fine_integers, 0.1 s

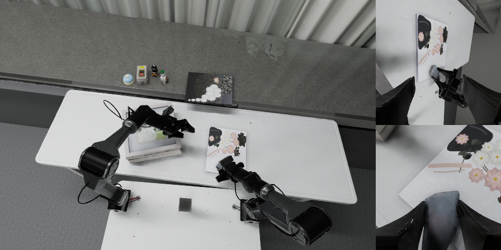R 177 -164 43, 53 37 -76, 57 -82 0, 39. L 276 19 191, 3 -79 -62, 2 -62 79, 69. Camera -110 6 1001, 46 1 -89, 7 -100 2
17729,-16412,4276,-26485,-8249,-9677,3909,27619,1941,19070,22370,346,209,6939

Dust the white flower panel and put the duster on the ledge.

20580,-17267,6236,-27379,-7574,-9315,0,27614,1945,19064,22382,335,208,6998
